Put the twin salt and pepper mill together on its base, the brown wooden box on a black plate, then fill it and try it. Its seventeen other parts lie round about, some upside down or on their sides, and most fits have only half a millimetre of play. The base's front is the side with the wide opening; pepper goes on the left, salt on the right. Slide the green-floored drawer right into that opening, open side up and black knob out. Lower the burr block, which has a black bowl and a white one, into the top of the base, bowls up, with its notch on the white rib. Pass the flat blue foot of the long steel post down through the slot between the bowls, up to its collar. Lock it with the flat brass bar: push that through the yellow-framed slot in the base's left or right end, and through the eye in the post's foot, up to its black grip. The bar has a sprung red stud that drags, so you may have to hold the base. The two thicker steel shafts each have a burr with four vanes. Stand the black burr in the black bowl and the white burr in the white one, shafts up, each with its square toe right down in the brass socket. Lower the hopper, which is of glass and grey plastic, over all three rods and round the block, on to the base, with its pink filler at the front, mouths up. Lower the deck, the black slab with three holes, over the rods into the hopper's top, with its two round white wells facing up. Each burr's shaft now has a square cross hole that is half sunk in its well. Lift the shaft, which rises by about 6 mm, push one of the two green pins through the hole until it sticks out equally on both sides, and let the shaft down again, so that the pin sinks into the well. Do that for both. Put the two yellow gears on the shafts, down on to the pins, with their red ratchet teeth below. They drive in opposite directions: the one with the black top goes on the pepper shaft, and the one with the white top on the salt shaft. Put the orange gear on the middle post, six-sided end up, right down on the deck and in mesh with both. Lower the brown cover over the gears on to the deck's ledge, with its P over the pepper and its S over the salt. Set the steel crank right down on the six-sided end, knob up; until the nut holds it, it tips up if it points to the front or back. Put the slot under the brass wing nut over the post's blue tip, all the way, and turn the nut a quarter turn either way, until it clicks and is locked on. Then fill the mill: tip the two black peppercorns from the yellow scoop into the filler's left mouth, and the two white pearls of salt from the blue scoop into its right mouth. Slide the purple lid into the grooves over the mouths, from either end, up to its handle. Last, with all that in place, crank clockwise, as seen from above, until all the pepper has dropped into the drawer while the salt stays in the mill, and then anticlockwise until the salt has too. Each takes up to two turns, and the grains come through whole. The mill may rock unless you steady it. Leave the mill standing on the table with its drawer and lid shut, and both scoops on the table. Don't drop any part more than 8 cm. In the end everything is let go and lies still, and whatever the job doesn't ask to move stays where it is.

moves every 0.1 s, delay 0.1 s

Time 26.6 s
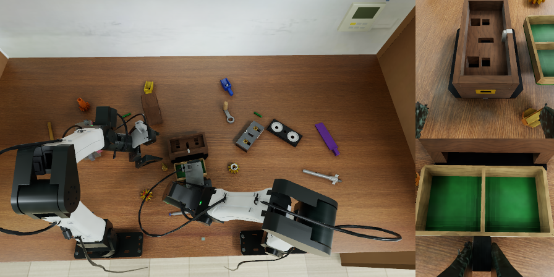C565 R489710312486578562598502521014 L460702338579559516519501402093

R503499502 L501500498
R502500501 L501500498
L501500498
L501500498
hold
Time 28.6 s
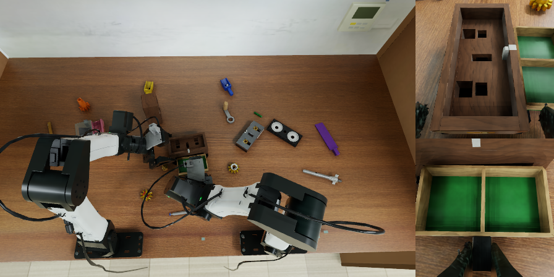C565 R490714317488575565599501517014 L470707339581556516518501402093

R496505498498496499490 L499506503499498503500
R496505496497496499490 L497505502499498503500
R497505496497497499490 L497504503500498502500
R497505496497497499490 L497504503
R498504497498497499490 L497504503
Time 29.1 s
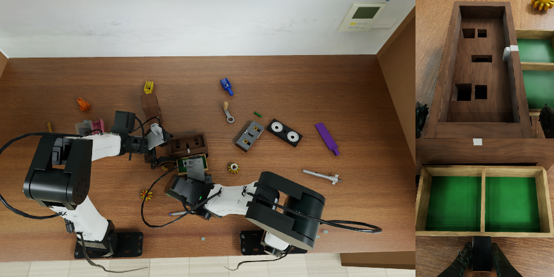C565 R489714318487576564598501518014 L471708340581556516519500402093

R498502498 L498503502
R498501499 L498502502
hold
hold
hold
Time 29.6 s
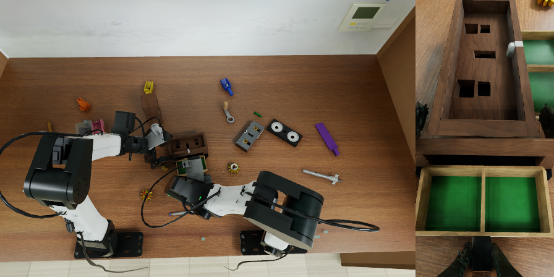C565 R489715317487577562598500521014 L470709340580558516520500402093

hold
L500500500500500500460
L500499500500500500460
L500499500500500500460
L500499500500500500460
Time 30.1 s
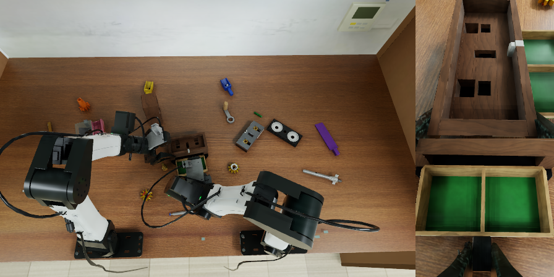C565 R489716317487577562598500521014 L470709340580558517520500402064

L500499500500500500460
L500499500500500500460
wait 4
R499500502
R498500504
R499501505
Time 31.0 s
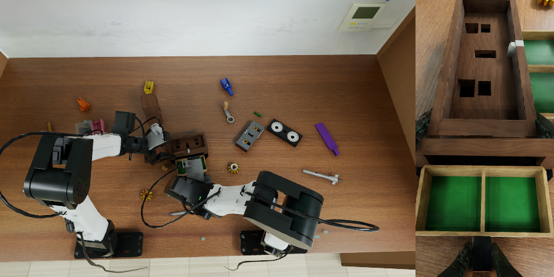C565 R489716317487577562598500521014 L470709340580558517520500402064

R499501505
R499501504
R500501503
R500501502
R500501502
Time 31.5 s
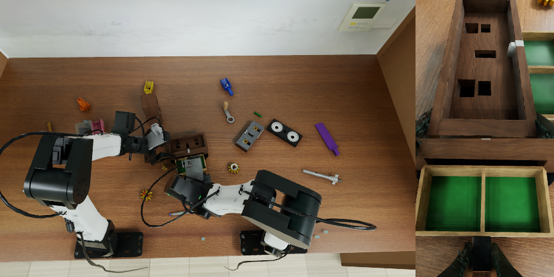C565 R488716318486576563598500521014 L470709340580558517520500402064

R500501504
R499501506
R499501506
R499501505
R499501503
hold
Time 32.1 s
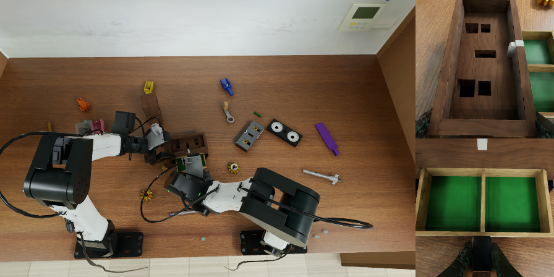C565 R488716320487576563598500520014 L470709340580558517520500402064

hold
hold
hold
hold
hold
hold
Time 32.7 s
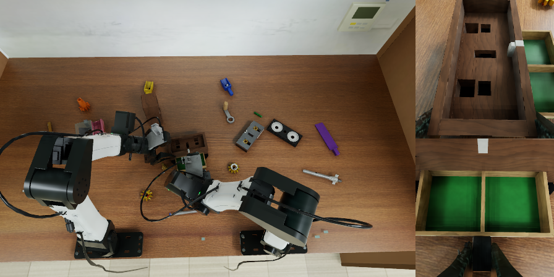C565 R488716321487576563598500520014 L470709340580558517520500402064

hold
R499501501
R499501504
R499501506
R498501507
R498501510
R497501514
R497501515
